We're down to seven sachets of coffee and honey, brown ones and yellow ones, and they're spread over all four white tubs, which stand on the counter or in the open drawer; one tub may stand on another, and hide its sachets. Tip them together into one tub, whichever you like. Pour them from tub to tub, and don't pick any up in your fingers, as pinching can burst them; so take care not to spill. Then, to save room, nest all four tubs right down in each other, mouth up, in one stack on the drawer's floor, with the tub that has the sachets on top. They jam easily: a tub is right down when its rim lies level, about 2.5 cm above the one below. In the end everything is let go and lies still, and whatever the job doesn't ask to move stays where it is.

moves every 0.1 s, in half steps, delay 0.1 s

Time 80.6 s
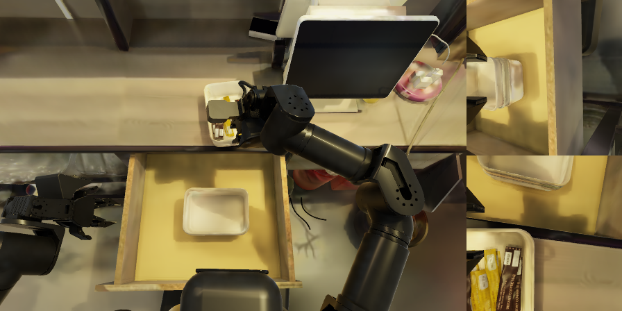C568 R507688345468595506486489598039e584641287 L424693286546588509500490599039e372659202

hold
hold
R500512500
R500524500
R502532500
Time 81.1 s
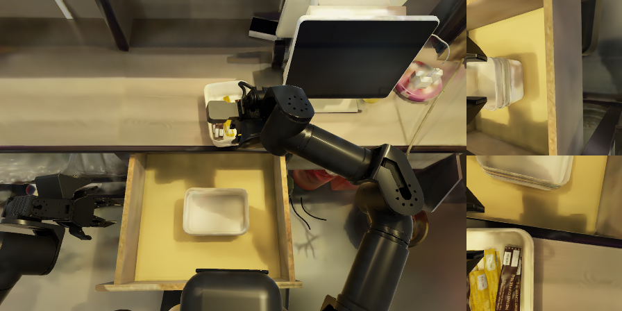C568 R506690345468594506486489598039e585642287 L424693286546588509500490599039e372659202

R502532500498498498500
R502532500
R502532500
R502534498
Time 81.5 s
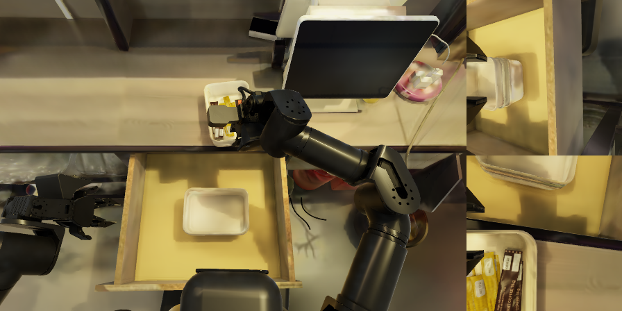C568 R507695345468595505485490598039e585644288 L424693286546588509500490599039e372659202

R502534498
R502522500500500500460
R502510500500500500460
R500502500500500500473
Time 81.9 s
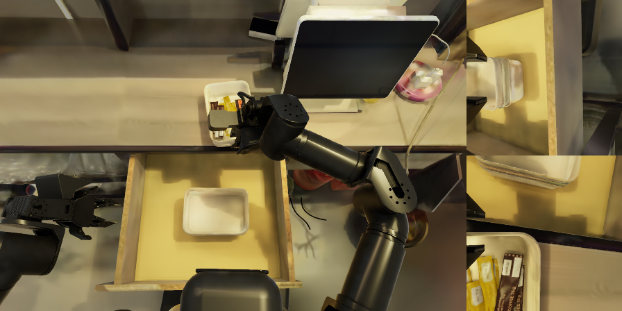C568 R507699345468595505486490598017e585646288 L424693286546588509500490599039e372659202

R500500500500498500493
hold
hold
hold
